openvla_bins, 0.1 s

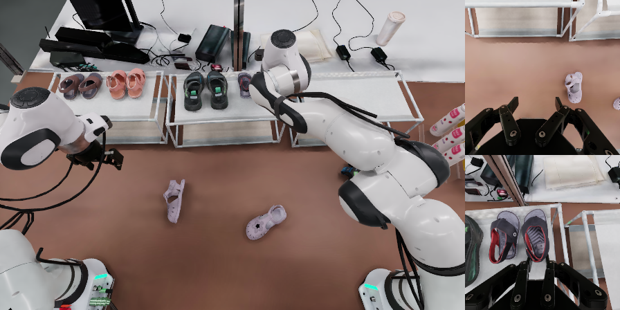R 139 -255 1035, 0 16 99, 100 -2 0, 34. L -419 42 834, 1 46 89, 100 -1 0, 83. Camera 1012, 0 -46 -89

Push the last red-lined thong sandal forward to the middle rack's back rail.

128 128 128 127 129 127 100 128 128 128 128 128 128 250
